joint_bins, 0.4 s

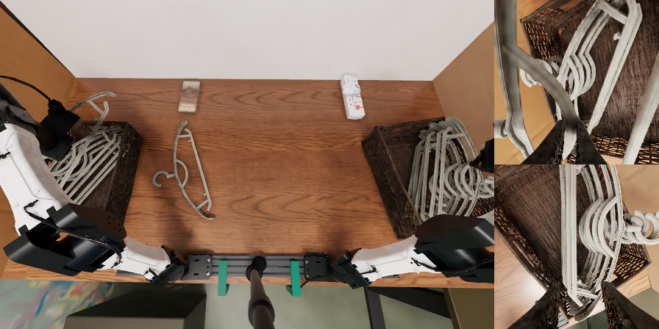R joints -49 108 126 -91 1 -31, 253 -541 291, 19 -24 -95, -32 -93 17, 31. L joints 39 106 109 -66 -7 63, 317 551 255, 25 41 -88, -28 -84 -47, 11. Camera 61 31 791, 36 1 -93, 1 -100 -1

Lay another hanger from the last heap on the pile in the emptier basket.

128 128 128 128 128 128 93 142 139 139 140 131 164 0
